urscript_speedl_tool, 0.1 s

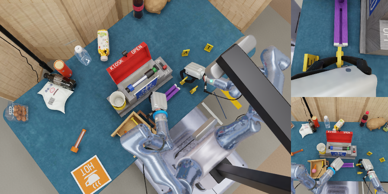R 223 1237 368, -36 86 -35, -69 0 73, 6, tips -2 86 126, 1 117 132, -11 89 83, -29 88 80, -49 93 78. L 75 1238 234, 0 100 1, 7 -1 100, 21, tips 8 73 133, 10 118 139, 16 85 84, 33 86 78, 51 92 73. Camera 1292, 1 98 22, 100 -1 0

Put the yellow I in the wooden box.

speedl(in_tool([0.022, 0.002, -0.039, 0.00, 0.00, 0.00]), a=5) # right
rq_move(255) # right
set_thumb([0.000, 0.000, 0.000]) # right
set_index([0.000, 0.000, 0.000]) # right
set_middle([0.000, 0.000, 0.000]) # right
set_ring([0.000, 0.000, 0.000]) # right
set_little([0.000, 0.000, 0.000]) # right
speedl(in_tool([0.000, 0.000, 0.000, 0.00, 0.00, 0.00]), a=5) # left
rq_move(255) # left
set_thumb([0.000, 0.000, 0.000]) # left
set_index([0.000, 0.000, 0.000]) # left
set_middle([0.000, 0.000, 0.000]) # left
set_ring([0.000, 0.000, 0.000]) # left
set_little([0.000, 0.000, 0.000]) # left
